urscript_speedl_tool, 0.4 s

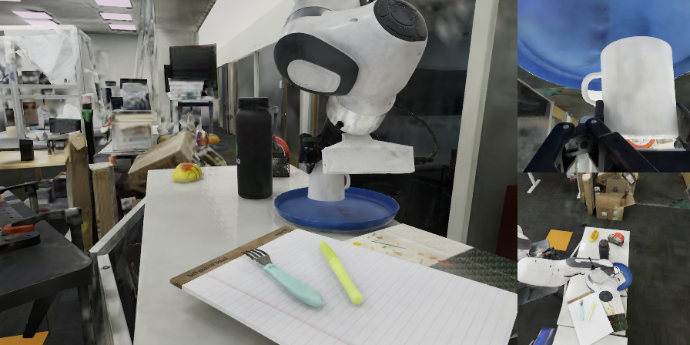R 135 146 696, -8 68 73, -100 -2 -10, 67. Camera 238, 0 22 98, 100 0 0

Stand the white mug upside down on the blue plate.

speedl(in_tool([0.025, -0.002, 0.024, 0.01, -0.02, 0.01]), a=5)
rq_move(178)
